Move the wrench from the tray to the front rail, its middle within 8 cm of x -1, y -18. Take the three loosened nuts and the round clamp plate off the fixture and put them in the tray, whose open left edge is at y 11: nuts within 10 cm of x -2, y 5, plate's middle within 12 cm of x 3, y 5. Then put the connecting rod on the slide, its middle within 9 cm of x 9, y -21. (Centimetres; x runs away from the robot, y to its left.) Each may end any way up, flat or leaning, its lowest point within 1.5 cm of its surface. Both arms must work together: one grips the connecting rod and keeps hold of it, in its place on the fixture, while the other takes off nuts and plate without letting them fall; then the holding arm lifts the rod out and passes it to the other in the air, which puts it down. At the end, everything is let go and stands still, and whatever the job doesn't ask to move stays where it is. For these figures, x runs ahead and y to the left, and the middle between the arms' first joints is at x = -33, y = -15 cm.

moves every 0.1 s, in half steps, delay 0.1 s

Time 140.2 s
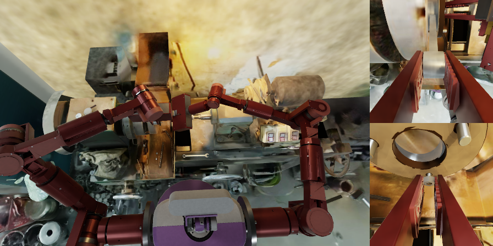C568 R474741355425566509495481598009e621695333 L469714338500600509600499505016e396623280

R504502504506500498491
R504504504
R504504504
R504504504
R504502502
R504504502
R504504504
R506502504500500498514
R506502502500500498508
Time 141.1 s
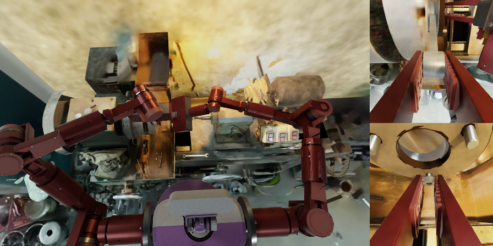C568 R475741355426566513495475597013e622692333 L469714338500600509600499505016e396623280

R510492498
R507476484
R498490490
R490506500
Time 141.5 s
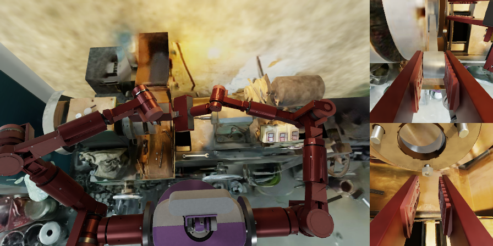C568 R477740355427567514495475597017e623691332 L469714338500600509600499505016e396623280

R490510502
R490508500
R496504500
hold
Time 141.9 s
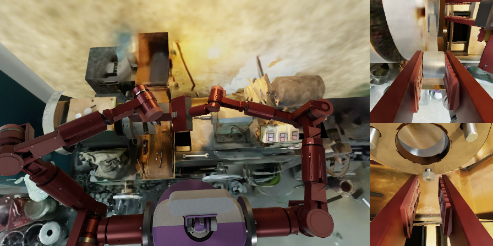C568 R475741355427567514495475597017e621692333 L469714338500600509600499505016e396623280

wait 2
R496500500
R492502500
R492502498
R496502500
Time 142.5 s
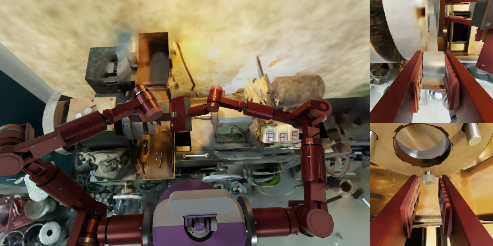C568 R474742355427567514495475597017e621692333 L469714338500600509600499505016e396623280

R498500500500500500483
R500500500500500500483
R500500500500500500491
R500500500502500500491
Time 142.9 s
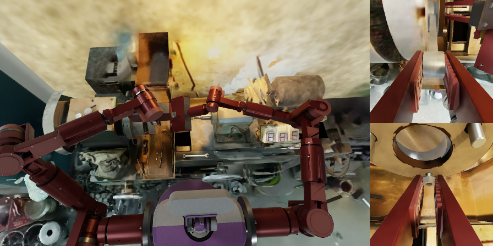C568 R474742355427567513495475597009e620692333 L469714338500600509600499505016e396623280

R500500500500500500491
hold
hold
hold
